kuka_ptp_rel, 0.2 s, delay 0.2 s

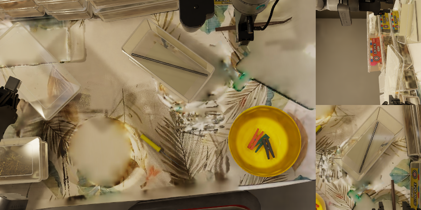R joints 70 90 -132 -59 -103 -82 137, 398 -141 83, 3 2 -100, 100 -6 3, 43. L joints 8 -81 150 70 140 -63 -95, 331 247 140, 88 -48 -3, -3 1 -100, 2. Camera 146 -45 856, 16 8 -98, -11 -99 -10

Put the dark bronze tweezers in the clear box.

R: PTP_REL {A1 0.09, A2 -0.23, A3 -0.28, A4 0.10, A5 -0.10, A6 -0.27, A7 -0.47}
R: GRIP(43.4)
L: GRIP(0.0)
